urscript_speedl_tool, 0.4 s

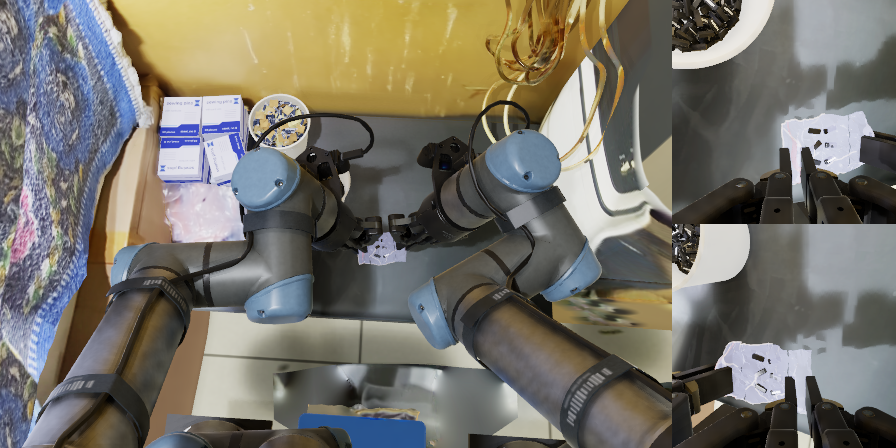R 89 919 280, -38 93 -3, 92 38 5, 8. L 17 920 275, 37 93 2, 93 -37 5, 8. Camera 1014, -2 95 32, 100 2 0

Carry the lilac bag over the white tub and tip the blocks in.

speedl(in_tool([0.039, -0.039, -0.023, 0.00, 0.00, 0.00]), a=5) # right
rq_move(254) # right
speedl(in_tool([0.038, -0.013, -0.041, 0.00, 0.00, 0.00]), a=5) # left
rq_move(254) # left
